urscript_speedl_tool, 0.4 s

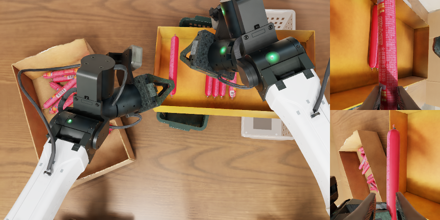R -8 622 247, -65 71 28, 72 69 -8, 21. L -54 662 199, 73 56 40, 61 -79 -1, 16. Camera 875, -9 97 22, 100 9 0

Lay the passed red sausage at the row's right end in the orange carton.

speedl(in_tool([-0.001, -0.001, 0.001, 0.00, 0.00, 0.00]), a=5) # right
rq_move(201) # right
speedl(in_tool([0.000, 0.001, -0.002, -0.01, 0.01, 0.00]), a=5) # left
rq_move(230) # left
